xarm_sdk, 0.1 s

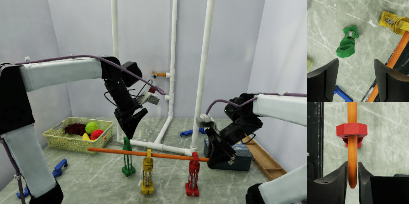R 149 -187 135, -1 72 -69, 100 2 1, 12. L 213 94 209, 16 -37 -92, -92 -39 0, 56. Camera -321 -11 520, 94 3 -35, 3 -100 0
right.set_servo_cartesian([148.6, -187.4, 134.8, 178.8, -46.4, 92.1])
right.set_gripper_position(117)
left.set_servo_cartesian([213.5, 93.7, 209.1, -179.8, -23.5, -67.1])
left.set_gripper_position(533)

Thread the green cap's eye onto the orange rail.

right.set_servo_cartesian([148.7, -187.5, 134.7, 178.7, -46.5, 92.2])
right.set_gripper_position(0)
left.set_servo_cartesian([224.8, 106.0, 196.0, -179.8, -22.3, -62.0])
left.set_gripper_position(540)
